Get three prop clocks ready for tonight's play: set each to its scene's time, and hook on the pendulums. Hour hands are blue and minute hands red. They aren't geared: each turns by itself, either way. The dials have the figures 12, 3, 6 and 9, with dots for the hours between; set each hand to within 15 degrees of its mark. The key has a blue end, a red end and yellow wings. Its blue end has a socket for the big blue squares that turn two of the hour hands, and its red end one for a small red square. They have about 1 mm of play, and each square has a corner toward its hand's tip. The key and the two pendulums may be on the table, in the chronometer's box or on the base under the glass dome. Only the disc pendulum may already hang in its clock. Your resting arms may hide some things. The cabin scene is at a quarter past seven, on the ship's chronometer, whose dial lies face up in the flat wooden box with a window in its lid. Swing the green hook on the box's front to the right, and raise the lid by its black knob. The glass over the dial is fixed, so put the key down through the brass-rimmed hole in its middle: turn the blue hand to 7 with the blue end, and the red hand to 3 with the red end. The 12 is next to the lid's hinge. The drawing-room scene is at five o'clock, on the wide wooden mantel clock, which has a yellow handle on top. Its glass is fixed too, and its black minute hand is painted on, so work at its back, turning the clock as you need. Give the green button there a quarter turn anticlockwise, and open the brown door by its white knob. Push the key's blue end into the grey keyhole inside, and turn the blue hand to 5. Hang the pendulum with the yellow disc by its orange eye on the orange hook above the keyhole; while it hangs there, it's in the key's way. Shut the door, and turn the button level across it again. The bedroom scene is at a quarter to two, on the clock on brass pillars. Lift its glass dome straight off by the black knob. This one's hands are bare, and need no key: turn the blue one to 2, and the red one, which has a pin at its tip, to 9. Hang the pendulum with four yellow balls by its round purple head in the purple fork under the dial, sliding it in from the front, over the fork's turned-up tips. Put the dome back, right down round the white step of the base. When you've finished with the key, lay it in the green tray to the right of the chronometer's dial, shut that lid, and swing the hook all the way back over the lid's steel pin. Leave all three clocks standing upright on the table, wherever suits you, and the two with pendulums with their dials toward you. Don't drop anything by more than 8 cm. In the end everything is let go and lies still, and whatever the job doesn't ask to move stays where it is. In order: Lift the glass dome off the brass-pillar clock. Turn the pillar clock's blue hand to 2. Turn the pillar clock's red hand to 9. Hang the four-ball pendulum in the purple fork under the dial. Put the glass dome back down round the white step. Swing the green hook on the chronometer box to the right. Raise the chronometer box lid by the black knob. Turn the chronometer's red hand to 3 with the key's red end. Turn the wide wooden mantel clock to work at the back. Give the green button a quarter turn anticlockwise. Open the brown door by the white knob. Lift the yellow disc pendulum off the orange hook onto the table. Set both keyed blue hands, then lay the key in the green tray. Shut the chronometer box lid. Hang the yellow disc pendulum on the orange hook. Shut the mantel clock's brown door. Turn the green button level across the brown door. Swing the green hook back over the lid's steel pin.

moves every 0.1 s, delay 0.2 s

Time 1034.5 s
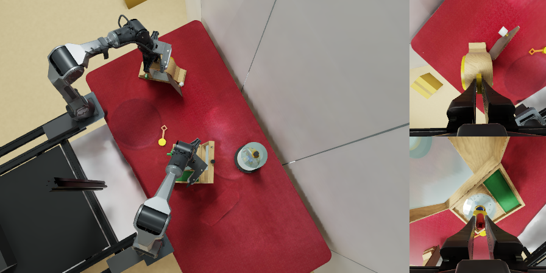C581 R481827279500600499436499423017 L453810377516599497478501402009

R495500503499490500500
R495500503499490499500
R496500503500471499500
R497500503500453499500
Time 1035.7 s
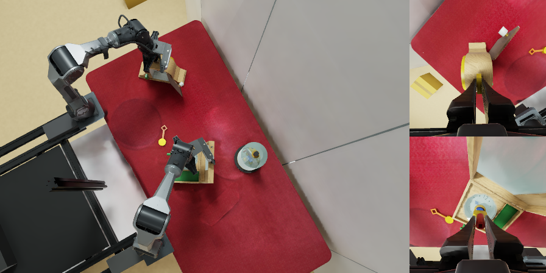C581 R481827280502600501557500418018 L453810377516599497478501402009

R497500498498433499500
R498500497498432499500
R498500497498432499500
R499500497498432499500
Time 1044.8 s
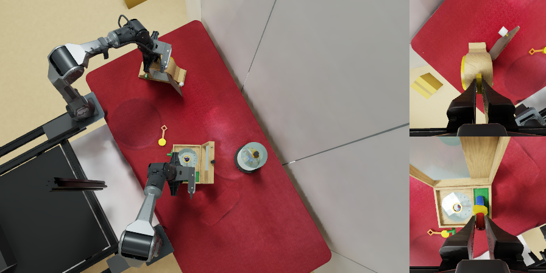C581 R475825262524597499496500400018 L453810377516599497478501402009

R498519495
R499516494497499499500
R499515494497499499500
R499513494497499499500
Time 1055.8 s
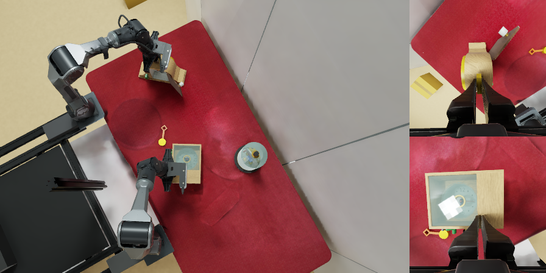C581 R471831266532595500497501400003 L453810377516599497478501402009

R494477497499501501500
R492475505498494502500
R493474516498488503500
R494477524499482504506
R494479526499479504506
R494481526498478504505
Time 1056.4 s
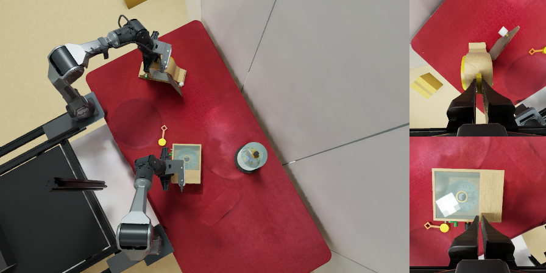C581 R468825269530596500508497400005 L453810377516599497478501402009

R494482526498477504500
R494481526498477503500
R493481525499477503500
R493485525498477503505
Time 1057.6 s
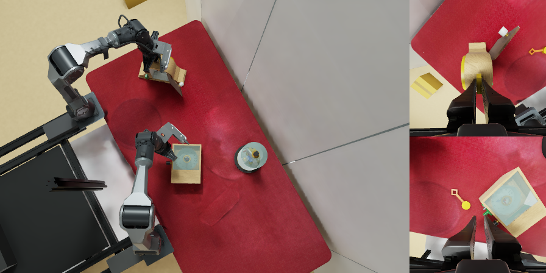C581 R460822292515599505574492434016 L453810377516599497478501402009

R493502521498478505500
R493502522499478505500
R494501522499478505500
R494506521498478505505
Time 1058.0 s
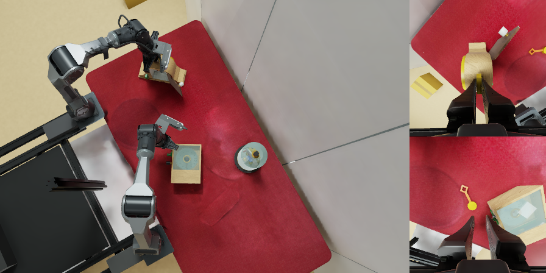C581 R457826298509599503589493456022 L453810377516599497478501402009

R494510520497479505505
R496514515497485504500
R498513510497491503500
R500511507498495503500
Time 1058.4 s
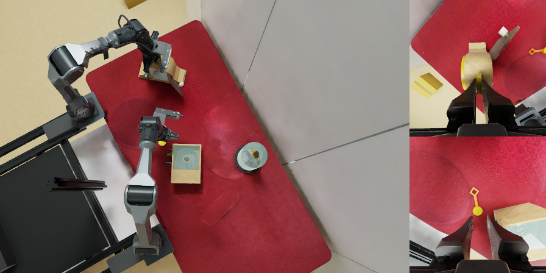C581 R455833304503600500598497481026 L453810377516599497478501402009

R501507506498497502500
R501503506499498502500
R501500505
R501499505500499502500
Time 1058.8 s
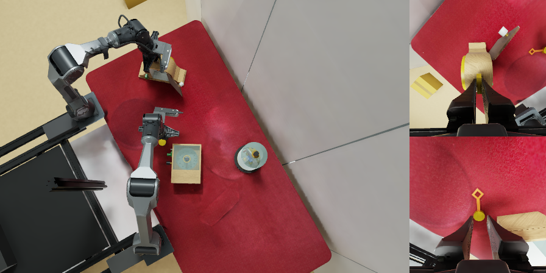C581 R454839305502600495599497486026 L453810377516599497478501402009

R501499506
R501499506500499502500
R501499506
R501495505
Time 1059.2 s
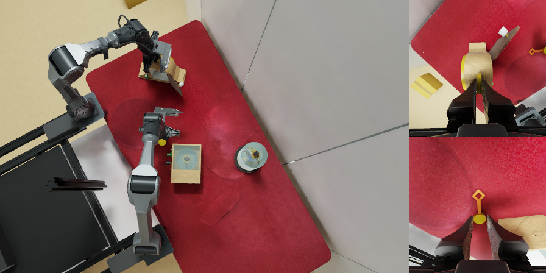C581 R454843305501600493599498488026 L453810377516599497478501402009

R502492505
R502491505
R502490505
R502490505
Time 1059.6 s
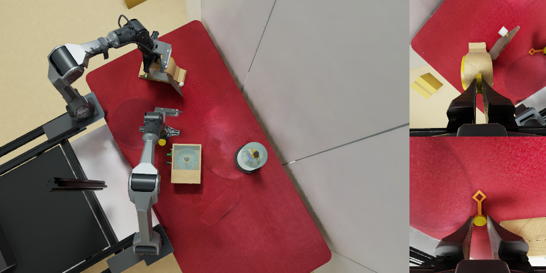C581 R454844305501600492599498488026 L453810377516599497478501402009

R502490505
R501492504
R501493502
R500495502
R500496501
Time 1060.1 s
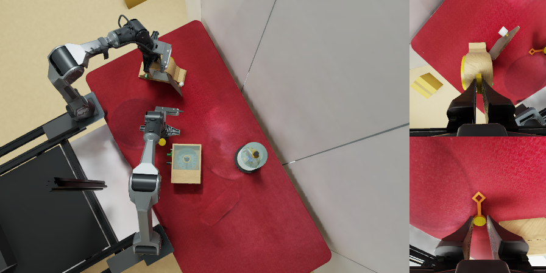C581 R454843306500600493599499488026 L453810377516599497478501402009

R500496501
R500498501
hold
hold
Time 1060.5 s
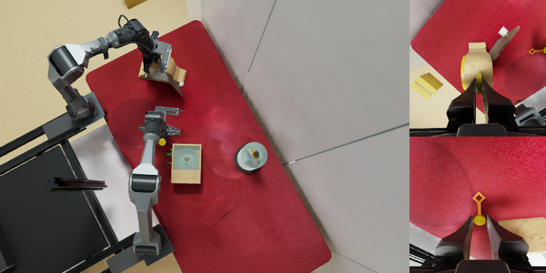C581 R454842306500600494599499488026 L453810377516599497478501402009

hold
R499507500500499500500
R498513501
R497517501
R498516500
R499518498
R499518498
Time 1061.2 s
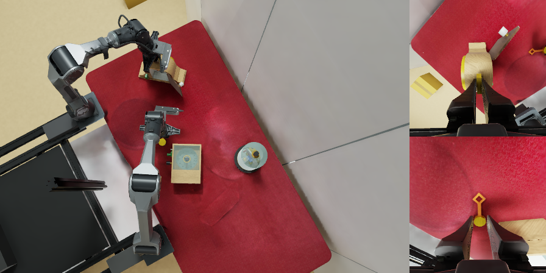C581 R454843307500600494599499488026 L453810377516599497478501402009

R500519497
R500516497
R500515497
R500516497
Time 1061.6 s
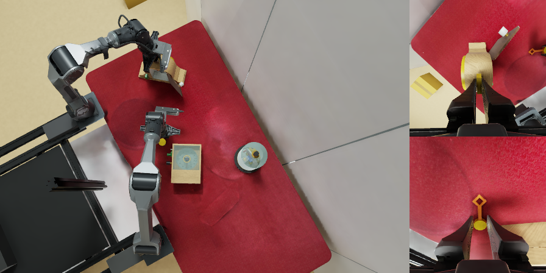C581 R454846307500600494599499488026 L453810377516599497478501402009

R500517497
R500515497
R500512497
R500510497
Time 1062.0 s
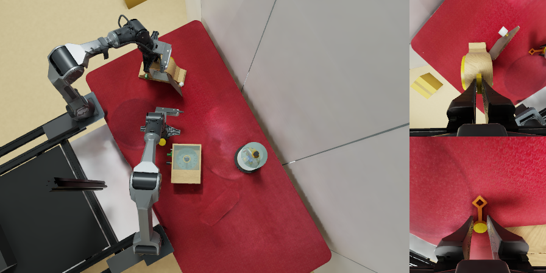C581 R454848307500600494599499488026 L453810377516599497478501402009

R500509497
R500508498
R500505498
hold
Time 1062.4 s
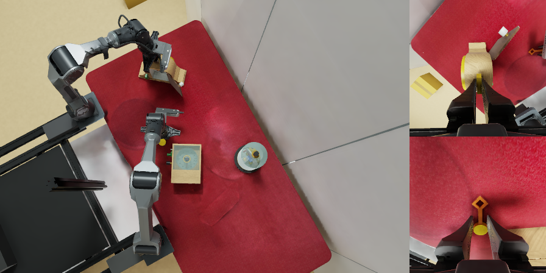C581 R454850306500600494599499488026 L453810377516599497478501402009

hold
hold
R500500500500500499473
R500500500500500500473
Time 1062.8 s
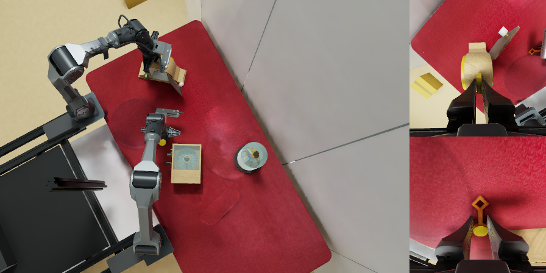C581 R454850306500600493599499488026 L453810377516599497478501402009

R500500500500500500487
R500500500500500500493
R500500500500500500493
R500500500500500500493
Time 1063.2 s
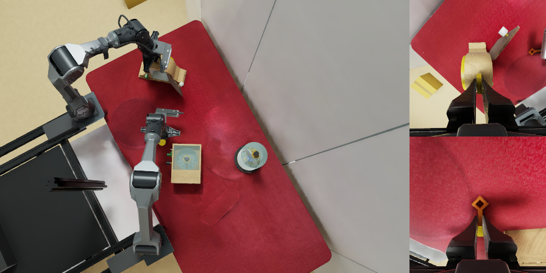C581 R453850306500600494599500488008 L453810377516599497478501402009

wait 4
R499483501
R498466502502499500493
R499462510508500501493
R501462519515500502493
R500471527520500502493
R498479532523500503493
R498482534524500503493
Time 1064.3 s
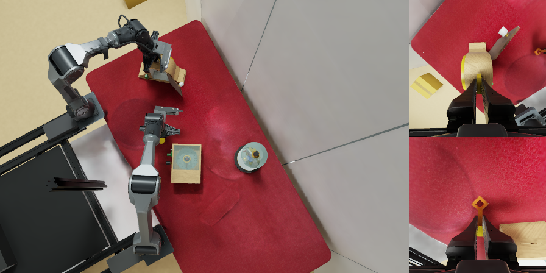C581 R454842308499600501599501489008 L453810377516599497478501402009

R498482536525501502493
R497481537526501501493
R496480538526501501493
R497480539526501500493
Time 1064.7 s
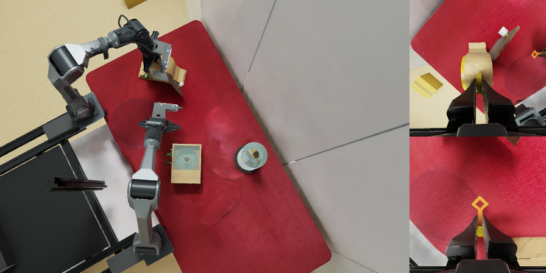C581 R453839319496596528599507489008 L453810377516599497478501402009

R498479539527501499493
R498482539526501498493
R497484539526502497493
R496484539525502497493
